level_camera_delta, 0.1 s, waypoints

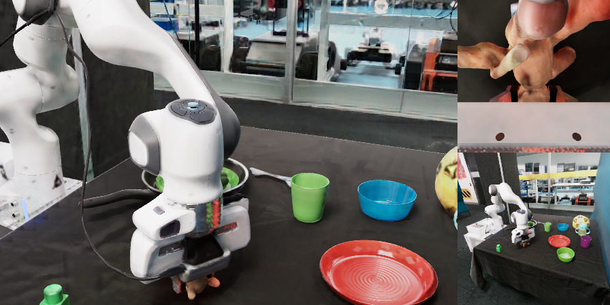R -55 500 721, -2 100 1, 80 2 60, 38. Camera 528, 0 37 93, 100 0 0

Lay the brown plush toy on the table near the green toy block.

R498502501500499497462
